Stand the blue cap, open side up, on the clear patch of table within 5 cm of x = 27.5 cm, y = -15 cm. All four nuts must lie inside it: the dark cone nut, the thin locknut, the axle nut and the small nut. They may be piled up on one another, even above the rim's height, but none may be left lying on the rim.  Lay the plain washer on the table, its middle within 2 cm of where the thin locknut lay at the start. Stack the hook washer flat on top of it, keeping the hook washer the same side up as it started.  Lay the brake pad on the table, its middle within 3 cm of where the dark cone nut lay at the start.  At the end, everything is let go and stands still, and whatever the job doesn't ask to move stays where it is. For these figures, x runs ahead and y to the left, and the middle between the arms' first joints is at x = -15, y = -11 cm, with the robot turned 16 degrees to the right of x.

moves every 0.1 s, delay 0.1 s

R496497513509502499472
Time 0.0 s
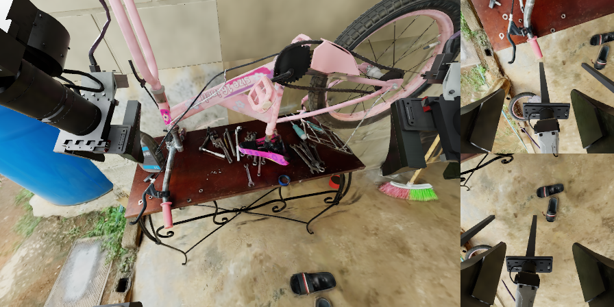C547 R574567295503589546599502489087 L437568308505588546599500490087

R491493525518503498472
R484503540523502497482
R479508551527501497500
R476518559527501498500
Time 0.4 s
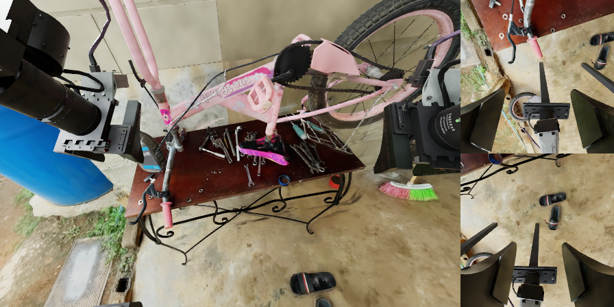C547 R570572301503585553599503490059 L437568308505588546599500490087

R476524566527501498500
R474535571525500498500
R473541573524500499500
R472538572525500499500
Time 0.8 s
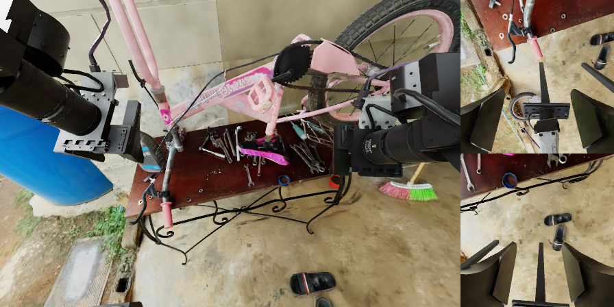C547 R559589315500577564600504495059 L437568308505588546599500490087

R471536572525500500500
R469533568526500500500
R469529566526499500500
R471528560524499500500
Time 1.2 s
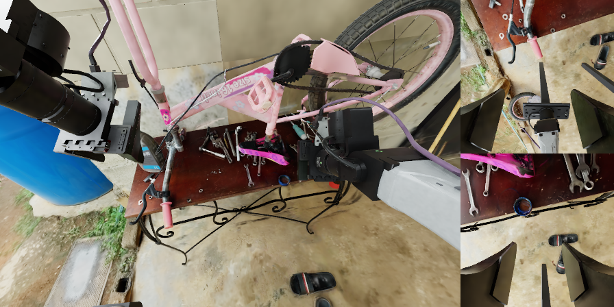C547 R549610330497569572600504500059 L437568308505588546599500490087

R473528554521499501500
R478526543518500501500
R481525534514500501500
R492522521509500499500
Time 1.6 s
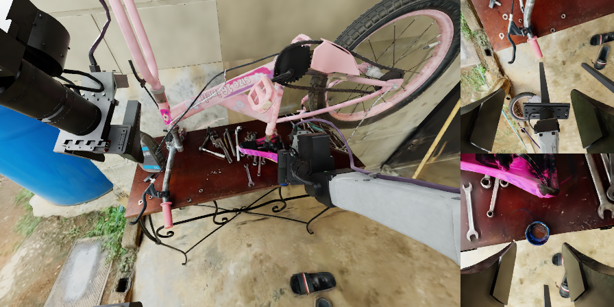C547 R540626341495562578600503504059 L437568308505588546599500490087

R500522512505500497500
R503511507504501497500
R503503506504501498500
R502496507505501498500
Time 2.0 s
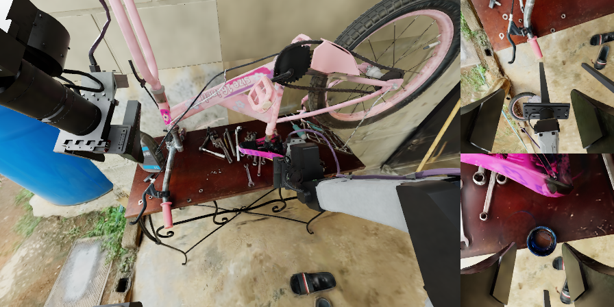C547 R539634343495561579600503505059 L437568308505588546599500490087

R502496506505501498500
R502497505504501498500
R502498504503501498500
R501499503
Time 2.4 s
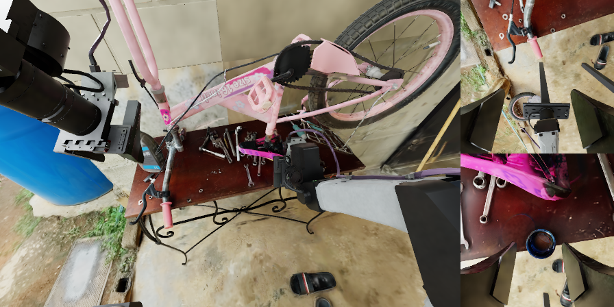C547 R539633344496559580600502504059 L437568308505588546599500490087

R501500502
hold
hold
hold
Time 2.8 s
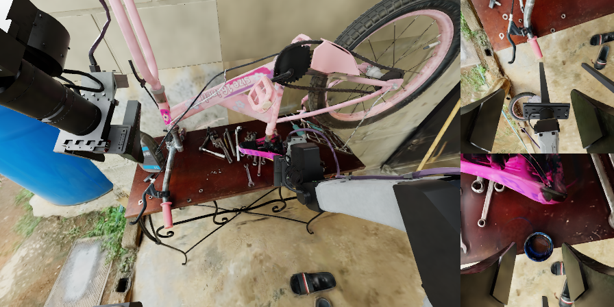C547 R540633345497558582600501503059 L437568308505588546599500490087

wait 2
R498503500
R497506500
R497506500
R498507500499499500500
R500506501
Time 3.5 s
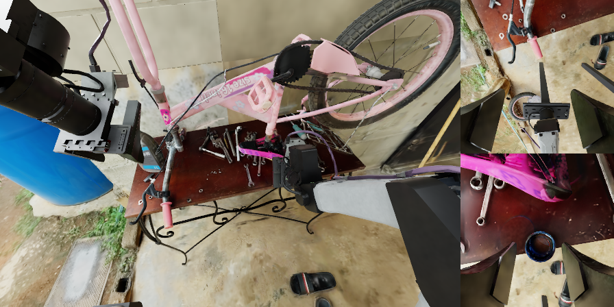C547 R539635344497559581600500504059 L437568308505588546599500490087

R500504501
R500505501
R500506501499500501500
R500505501
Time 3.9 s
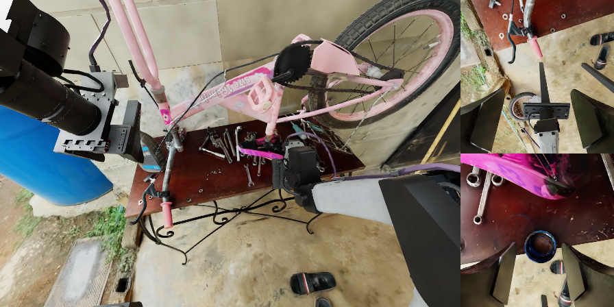C547 R539637344497559581600500504059 L437568308505588546599500490087

R500505501
R499505502
R500504502
R500504502499500501500
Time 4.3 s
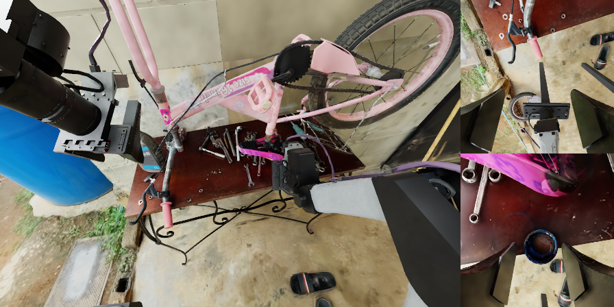C547 R539639344497560580600500504059 L437568308505588547599500490087

R500504501
R500506501
R500508500
R500510499
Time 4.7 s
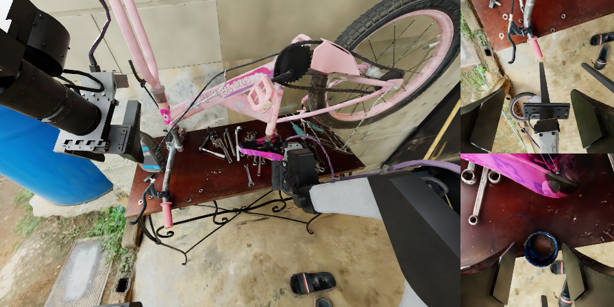C547 R539640345497559581600500504059 L437568308505588547599500490087

R500512498497500500500
R500500500500500500500
R500500500
hold
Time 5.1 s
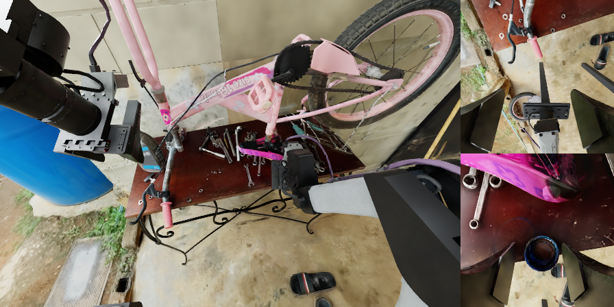C547 R539640346496557582600500504059 L437568308505588547599500490087

hold
R500501499499500500474
R500501499499500500474
R500501499500500500484
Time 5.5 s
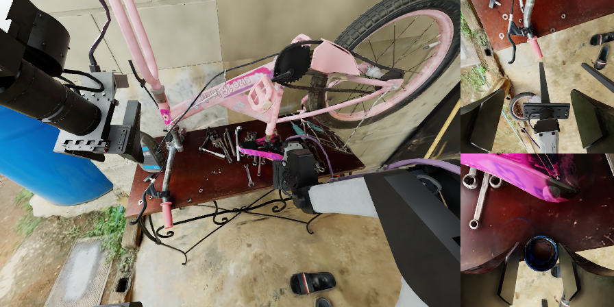C547 R539640346496557582600500504046 L437568308505588547599500490087

R500501499500500500492
R500501499499500500492
R500501499499500500492
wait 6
R500480500
R500459500499502500490
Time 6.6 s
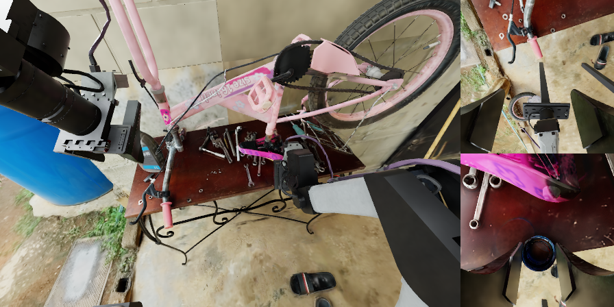C547 R539640346496558582600500504042 L437568308505588547599500490087

R488453500500504502490
R476448504504506504490
R457469504504506504490
R447493500500507503490
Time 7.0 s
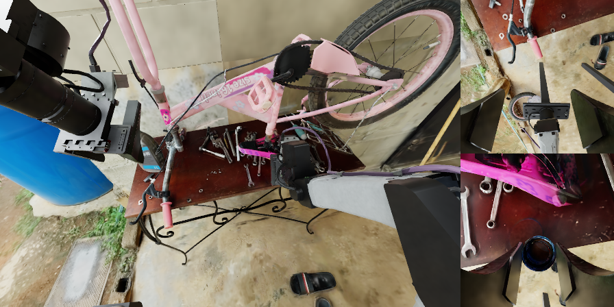C547 R534632345498560580600500503042 L437568308505588547599500490087

R437500498499506502490
R431501499499506502490
R434498501500506502490
R437493503502506502490
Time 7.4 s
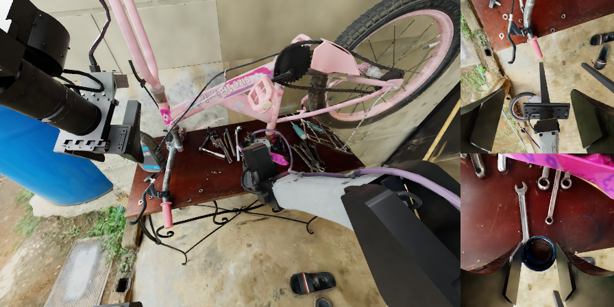C547 R514632343496561579600500504042 L437568308505588547599500490087

R448491506503505503490
R455493507503505503490
R468498511505504505490
R477502515508503506490
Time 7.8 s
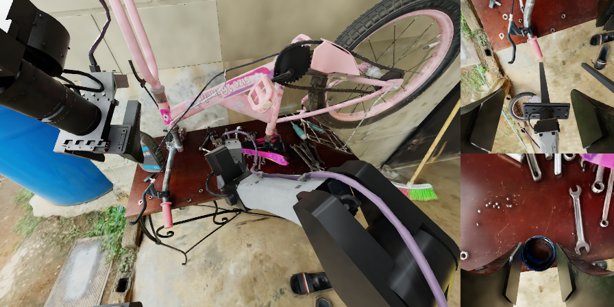C547 R490631343494559580600502506042 L437568308505588547599500490087

R496517509504503502490
R508524506502503499490
R509516504502502499490
R508509504503502500490
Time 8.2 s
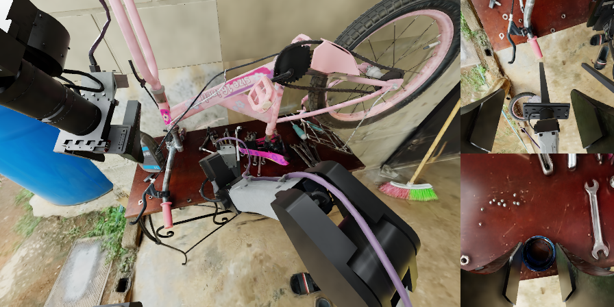C547 R488638342495560580600500506042 L437568308505588547599500490087

R505500508504502501490
R504499507503502501490
R504500507503502501490
R504499507503502501490
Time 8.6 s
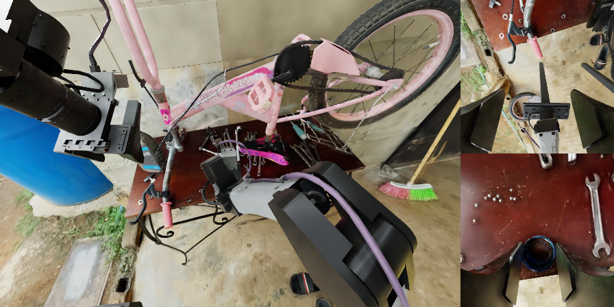C547 R488639342495560580600500506042 L437568308505588547599500490087

R503500506503502501490
R504500504
R504500503
R503500502
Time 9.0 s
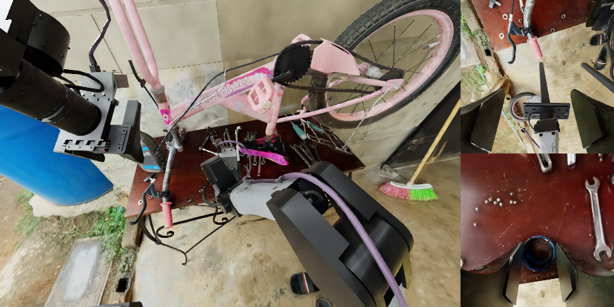C547 R488639343495558581600501505042 L437568308505588547599500490087

R503499502
hold
hold
hold
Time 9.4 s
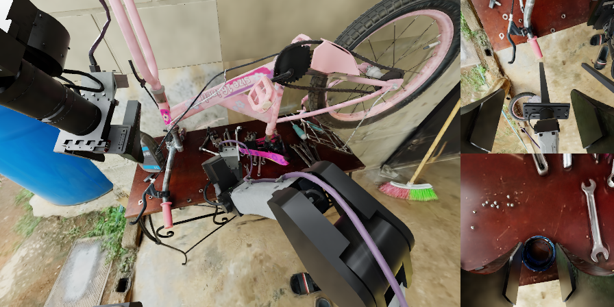C547 R489639344496557582600501504042 L437568308505588547599500490087

hold
R499500499499500500514
R499500499499500500514
R499501499499500500511
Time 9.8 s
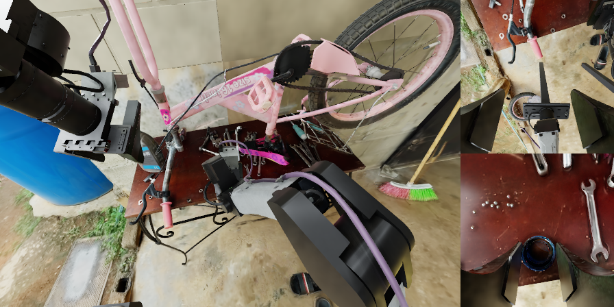C547 R489639344496557582600501504049 L437568308505588547599500490087

hold
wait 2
R499476500500500500500
R500451501501501500500
R491443498504503503500
